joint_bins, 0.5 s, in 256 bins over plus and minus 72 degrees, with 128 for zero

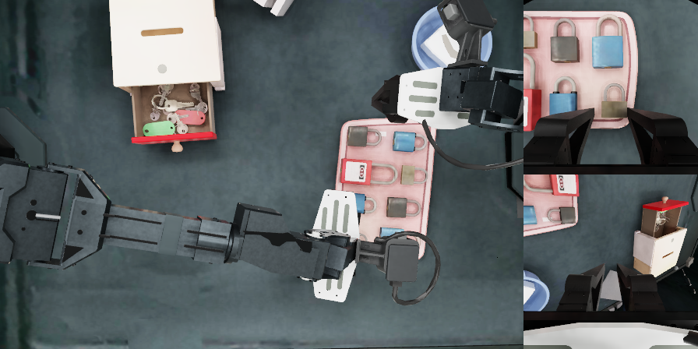R joints -15 -24 38 0 42 79, 73 -134 180, 12 55 -83, 0 83 55, 15. L joints -12 38 -19 3 51 -8, -119 -108 24, -3 -34 -94, -99 10 0, 38. Camera -2 16 869, -2 0 -100, -1 -100 0

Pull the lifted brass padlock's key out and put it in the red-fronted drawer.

128 128 128 128 128 128 72 128 120 128 127 136 129 178
